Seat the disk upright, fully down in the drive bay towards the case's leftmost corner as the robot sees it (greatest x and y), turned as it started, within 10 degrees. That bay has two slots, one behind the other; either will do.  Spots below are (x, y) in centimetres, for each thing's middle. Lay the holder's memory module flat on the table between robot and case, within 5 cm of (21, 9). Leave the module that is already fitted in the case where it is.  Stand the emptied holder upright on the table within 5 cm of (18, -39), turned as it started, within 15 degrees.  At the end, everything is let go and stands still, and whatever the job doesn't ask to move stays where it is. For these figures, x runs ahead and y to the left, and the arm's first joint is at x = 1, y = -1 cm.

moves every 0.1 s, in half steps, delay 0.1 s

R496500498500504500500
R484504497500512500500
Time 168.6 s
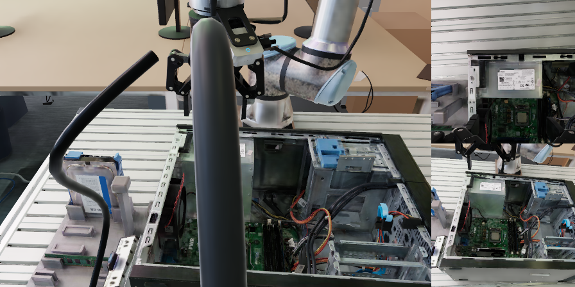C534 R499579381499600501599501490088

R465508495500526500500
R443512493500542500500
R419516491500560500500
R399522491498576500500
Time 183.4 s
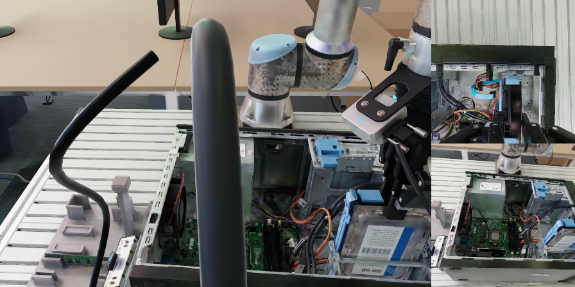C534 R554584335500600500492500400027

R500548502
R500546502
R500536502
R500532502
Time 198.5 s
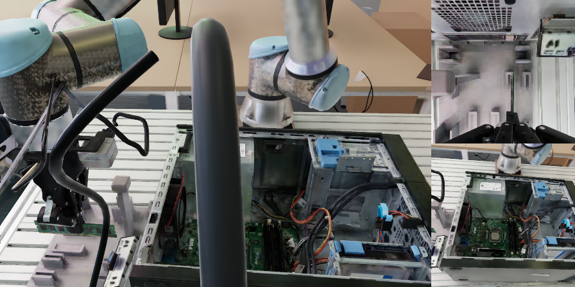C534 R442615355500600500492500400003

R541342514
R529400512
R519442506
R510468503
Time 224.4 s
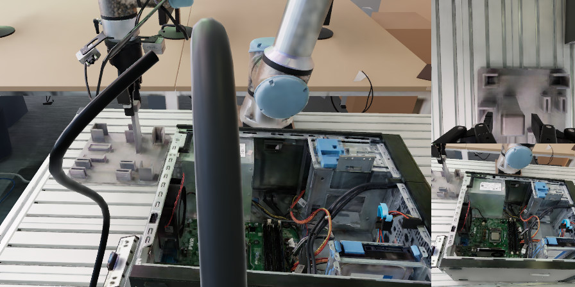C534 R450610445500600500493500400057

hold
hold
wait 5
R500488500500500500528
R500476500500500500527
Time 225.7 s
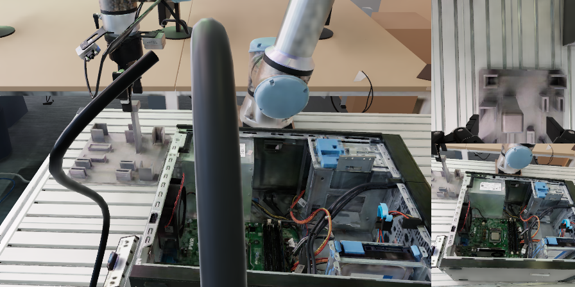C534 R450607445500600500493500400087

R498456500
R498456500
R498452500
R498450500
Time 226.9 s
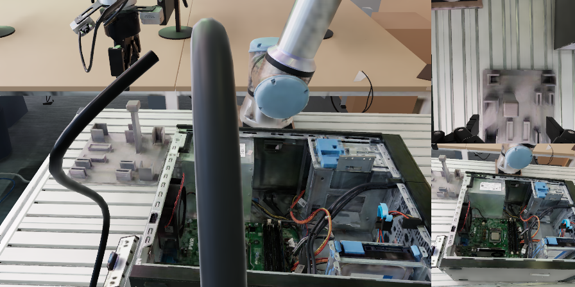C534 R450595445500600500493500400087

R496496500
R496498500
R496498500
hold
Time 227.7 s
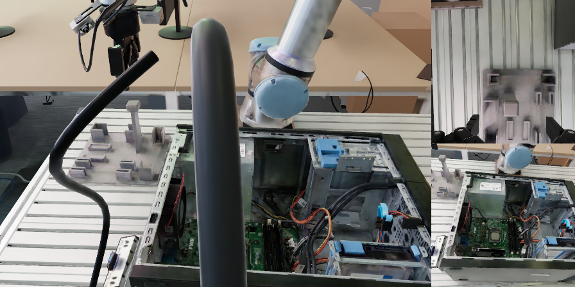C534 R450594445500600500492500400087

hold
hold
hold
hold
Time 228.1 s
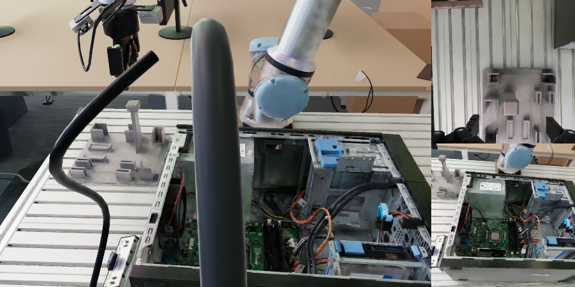C534 R450594445500600500492500400087

done
